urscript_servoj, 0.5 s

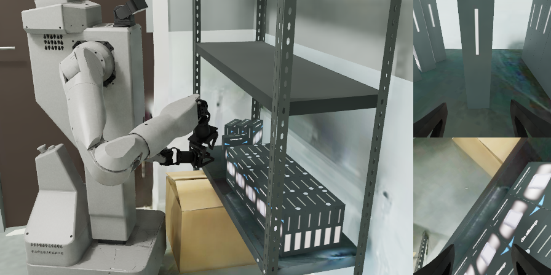R joints -38 -54 55 128 26 -5 78, 418 -88 244, 13 32 -94, 51 79 34, 54. L joints -35 12 -10 -111 7 -10 -35, 390 275 70, 92 38 -11, 38 -92 -1, 63. Camera 599 -1686 889, -11 93 -34, 99 11 0
servoj([-0.6584, -0.9472, 0.9519, 2.2355, 0.4565, -0.0936, 1.3668]) # right
rq_move(101) # right
servoj([-0.6079, 0.2066, -0.1773, -1.9372, 0.1258, -0.1741, -0.6168]) # left
rq_move(77) # left

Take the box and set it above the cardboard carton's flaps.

halt
